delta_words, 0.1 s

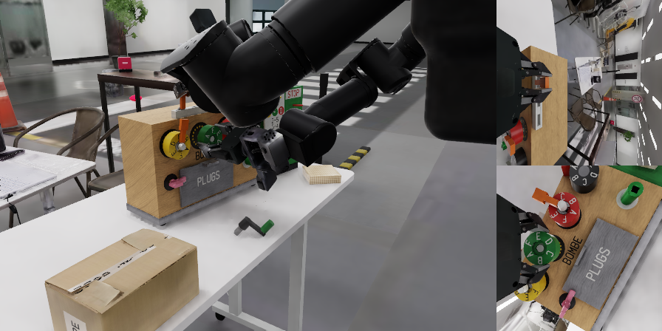R -98 283 1012, -76 0 65, -57 47 -67, 66. L -156 161 996, -66 48 58, 66 0 75, 25. Camera 500, 0 33 94, 100 0 0

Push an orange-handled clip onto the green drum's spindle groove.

R left 8 up 1 away 6 tipaway 0 close 11 L tipaway 0 close 17
